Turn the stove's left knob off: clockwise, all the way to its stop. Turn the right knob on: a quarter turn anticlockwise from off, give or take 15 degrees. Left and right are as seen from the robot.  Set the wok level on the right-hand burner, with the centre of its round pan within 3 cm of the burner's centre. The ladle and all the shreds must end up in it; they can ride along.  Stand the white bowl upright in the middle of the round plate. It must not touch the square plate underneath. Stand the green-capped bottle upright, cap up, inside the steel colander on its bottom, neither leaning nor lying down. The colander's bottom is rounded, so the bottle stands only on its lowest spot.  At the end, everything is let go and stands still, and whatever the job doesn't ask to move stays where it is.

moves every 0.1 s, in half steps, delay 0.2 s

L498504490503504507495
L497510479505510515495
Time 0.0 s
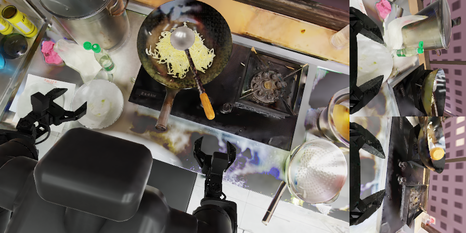C580 R539733271517558580598498480095e509661143 L404733317544558569583503445095e374665191

L493526452508520532484e445438490
L491532434514528544486e428416491
L493544409513534551476
L493546404512536554482
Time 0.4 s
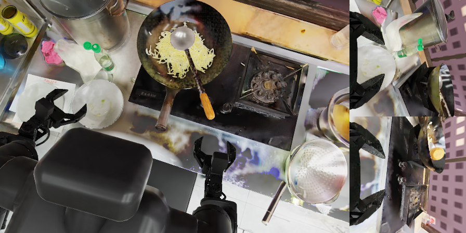C580 R539733271517558580598498480095e509661143 L402735312539560570573526436082e369658190

L492544407512536554475e457428498
L491542409514536553482e460434503
L494546410513536551476
L494548415512534550484
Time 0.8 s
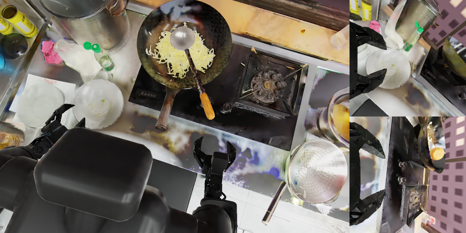C580 R539733271517558580598498480095e509661143 L400743296530566569537559428055e361645188

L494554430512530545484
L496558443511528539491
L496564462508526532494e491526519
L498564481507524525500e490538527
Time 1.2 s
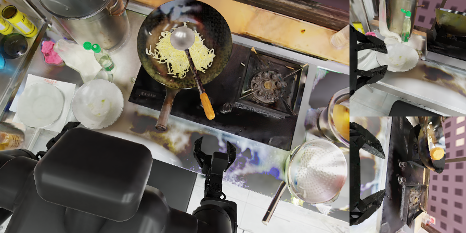C580 R539733271517558580598498480095e509661143 L398753282523568570497572431036e359642189

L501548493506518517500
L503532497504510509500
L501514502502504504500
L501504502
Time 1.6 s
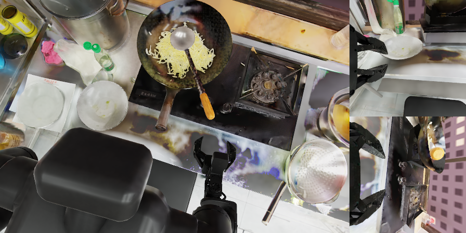C580 R539733271517558580598498480095e509661143 L398762279523568569479573435034e358646191

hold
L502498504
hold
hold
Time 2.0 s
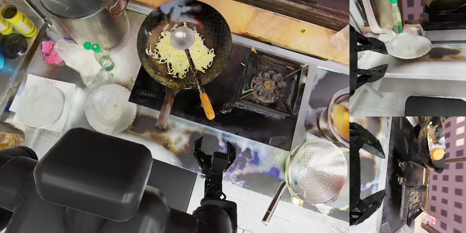C580 R539733271517558580598498480095e509661143 L398763279523568569478573435034e358647192

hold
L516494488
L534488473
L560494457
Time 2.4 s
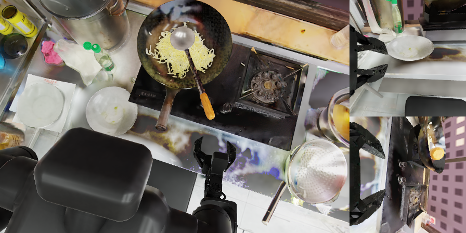C580 R539733271517558580598498480095e509661143 L398762279523568570478573436034e360647190

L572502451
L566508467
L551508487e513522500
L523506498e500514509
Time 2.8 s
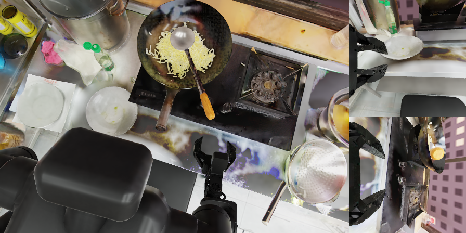C580 R539733271517558580598498480095e509661143 L411762271523568569478573435034e364648187

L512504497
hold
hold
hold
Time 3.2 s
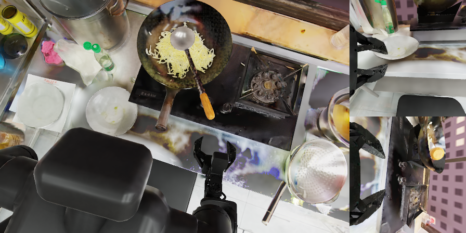C580 R539733271517558580598498480095e509661143 L414763271523568569478573435034e365651187

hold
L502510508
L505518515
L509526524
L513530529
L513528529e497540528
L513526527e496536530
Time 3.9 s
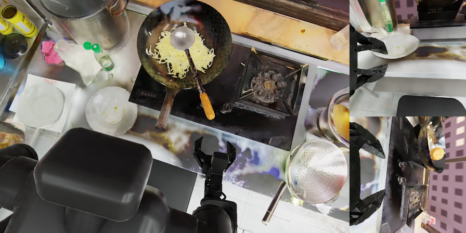C580 R539733271517558580598498480095e509661143 L415768275523569569478573435034e366655190

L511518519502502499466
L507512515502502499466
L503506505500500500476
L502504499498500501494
